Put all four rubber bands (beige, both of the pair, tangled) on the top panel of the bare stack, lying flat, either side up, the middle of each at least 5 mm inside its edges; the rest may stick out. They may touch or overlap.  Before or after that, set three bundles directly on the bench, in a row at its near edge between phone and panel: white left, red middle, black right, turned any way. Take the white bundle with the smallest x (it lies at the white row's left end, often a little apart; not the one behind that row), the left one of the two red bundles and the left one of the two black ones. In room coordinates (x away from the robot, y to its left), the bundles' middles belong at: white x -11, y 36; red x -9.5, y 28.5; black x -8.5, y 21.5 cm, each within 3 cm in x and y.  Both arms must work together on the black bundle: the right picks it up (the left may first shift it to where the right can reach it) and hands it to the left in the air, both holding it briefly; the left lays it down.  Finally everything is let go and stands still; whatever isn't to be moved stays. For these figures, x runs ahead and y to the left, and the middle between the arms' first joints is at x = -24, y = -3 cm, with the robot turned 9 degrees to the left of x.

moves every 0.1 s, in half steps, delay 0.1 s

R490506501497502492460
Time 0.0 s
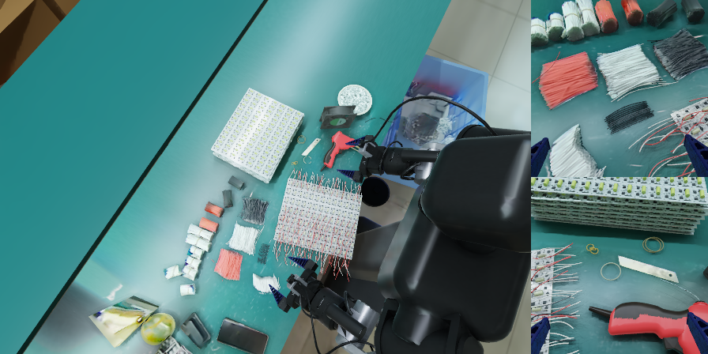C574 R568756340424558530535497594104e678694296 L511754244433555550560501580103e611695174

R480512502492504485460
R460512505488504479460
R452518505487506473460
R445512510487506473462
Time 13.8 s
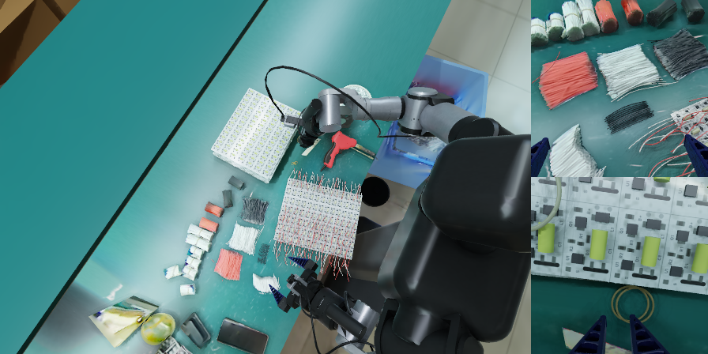C574 R537781366476597507532501595020e613702356 L511754244433555550560501580103e611695174

R498514500
R500516498
R500510498
R498510498
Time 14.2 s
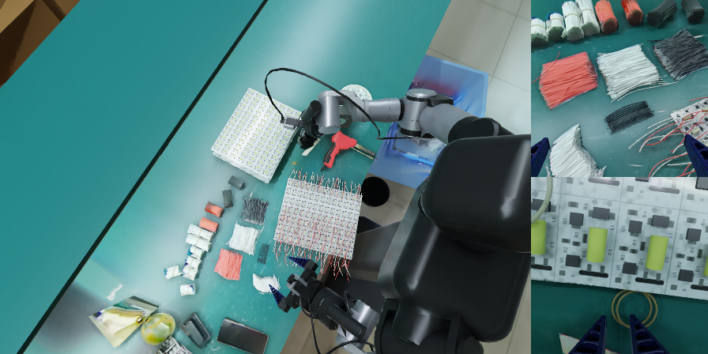C574 R537783365476597507532501595020e613702355 L511754244433555550560501580103e611695174

R498512500
R498514500
R496510500
R498504500
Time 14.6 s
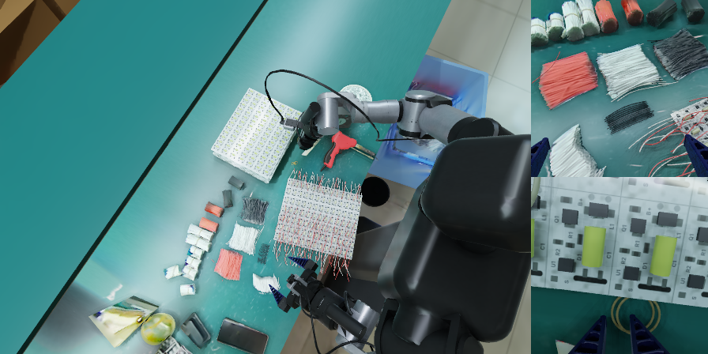C574 R537786365477597507532501595020e612703354 L511754244433555550560501580103e611695174

hold
hold
hold
R500502498502498500481
R500502500502498500481
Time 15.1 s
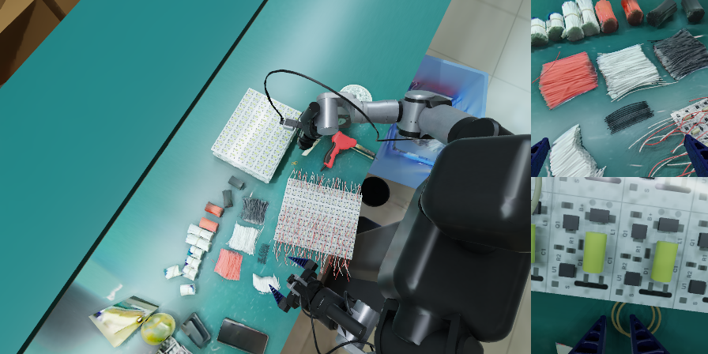C574 R536786366476597508532500595014e612703354 L511754244433555550560501580103e611695174

R502502498500500498493
R502500498
hold
hold
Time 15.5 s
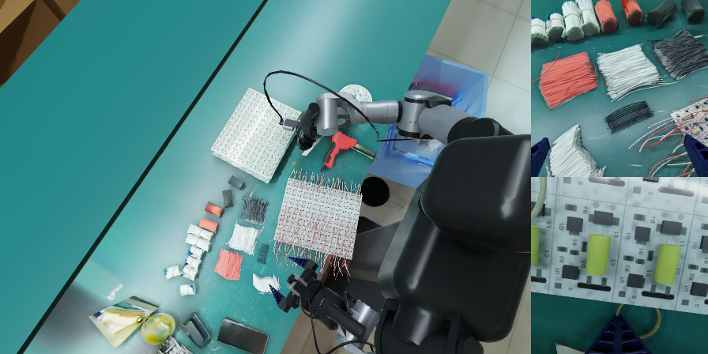C574 R536786366477597508531500595001e612703354 L511754244433555550560501580103e611695174

R502472500
R500442500
R490410503
R488394503
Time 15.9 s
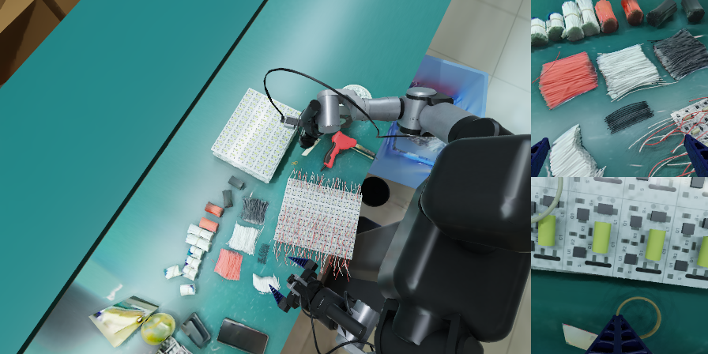C574 R538779365479597508532500595001e612701356 L511754244433555550560501580103e611695174

R481412508
R475436513
R470462516
R462476522
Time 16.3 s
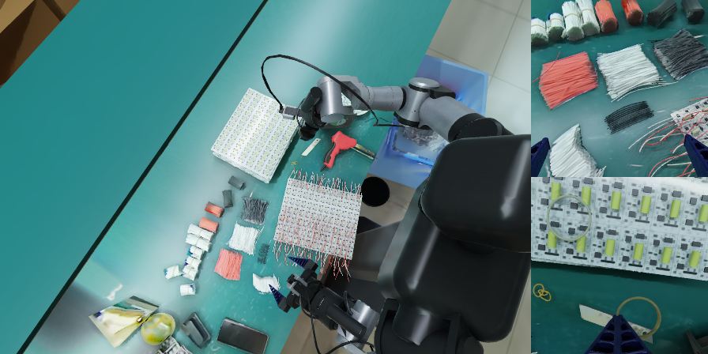C574 R534763366478597508531500595001e610696360 L511754244433555550560501580103e611695174

R466488520
R470494518
R472498515
R472500515
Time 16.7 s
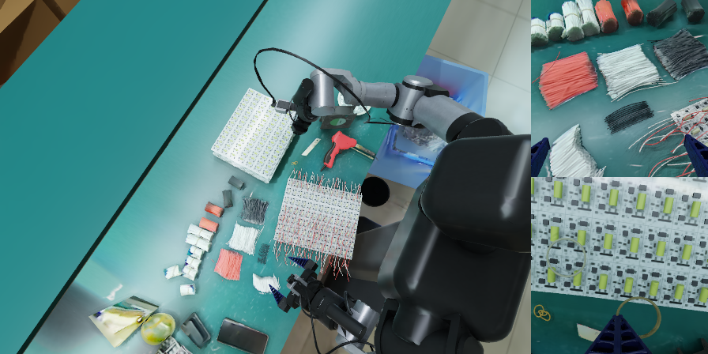C574 R528762370478597508531500595001e604694360 L511754244433555550560501580103e611695174

R481498508
R487502508
R485506508
R485506508
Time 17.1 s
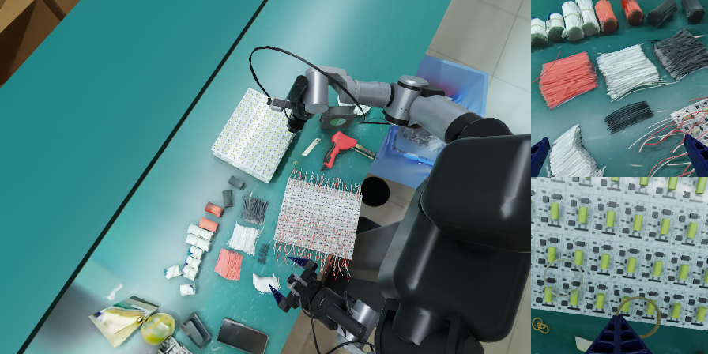C574 R525762372478597508531500595001e601693359 L511754244433555550560501580103e611695174

R489502505
R493504505
R491506505
R492508503
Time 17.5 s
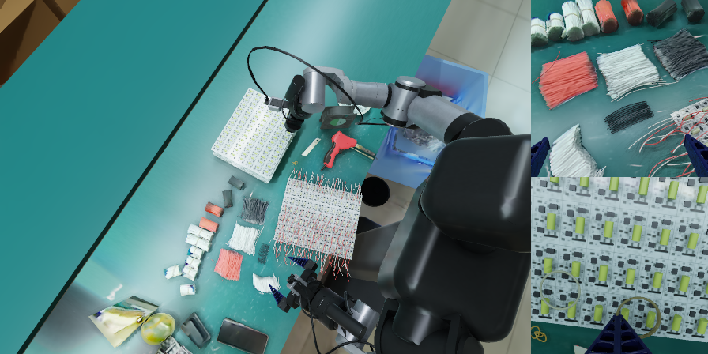C574 R523764373478597508531500595001e599693359 L511754244433555550560501580103e611695174

R492508503
R492506503
R494502503
R494498503
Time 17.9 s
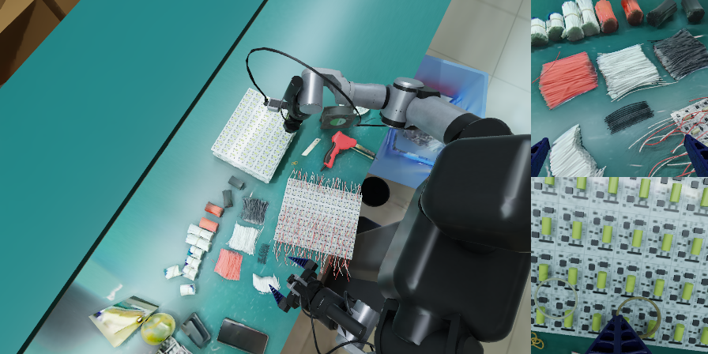C574 R522766374478597508532500595001e598693358 L511754244433555550560501580103e611695174

R496498502
R496496500
R496496500
R496498500
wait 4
R500498500500500500514
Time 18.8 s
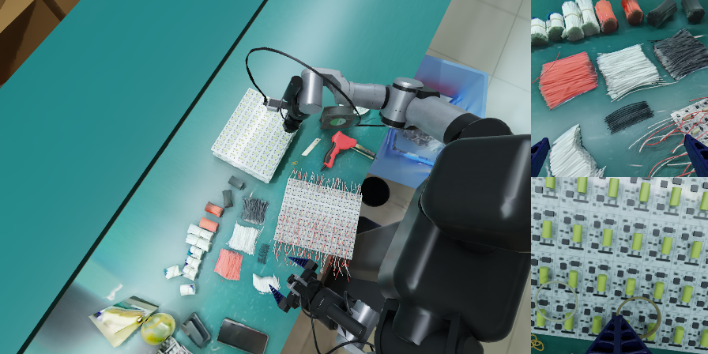C574 R522766374477597508531500595001e597693358 L511754244433555550560501580103e611695174

R500500500500500500511
R500500500500500500507
hold
hold
